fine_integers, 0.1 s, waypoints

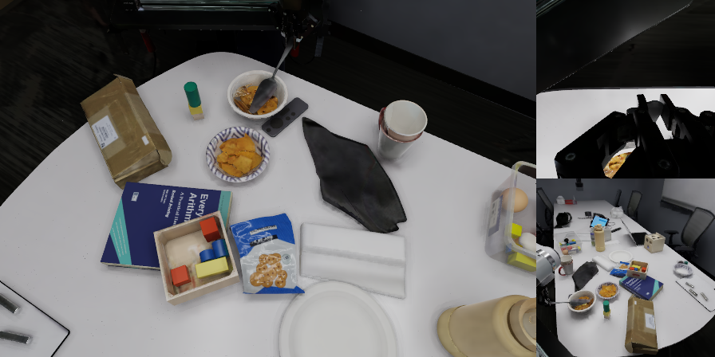R 203 209 98, 0 1 -100, 48 88 1, 20. Camera 922 167 732, -45 -2 -89, -2 100 -1
20289,20933,9803,-7830,-30417,-106,2008

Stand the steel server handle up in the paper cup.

21547,22448,15327,-7717,-30464,-32,28
